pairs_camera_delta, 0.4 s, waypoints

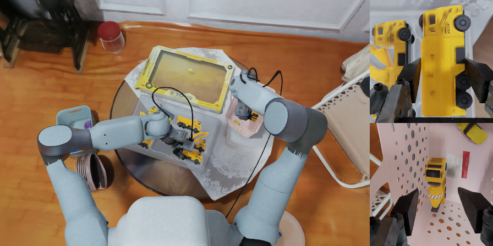R 317 -61 1204, 35 23 91, -88 -27 40, 48. L 19 144 1208, 42 46 78, -34 88 -34, 49. Camera 1254, 0 -36 -93

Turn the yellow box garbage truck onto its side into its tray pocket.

R: position x=+1 y=+0 z=-1 rotation rx=+0.1 ry=+0.3 rz=-0.3 grip=-1 | L: position x=-1 y=-2 z=+4 rotation rx=+0.4 ry=-0.3 rz=-0.1 grip=-13
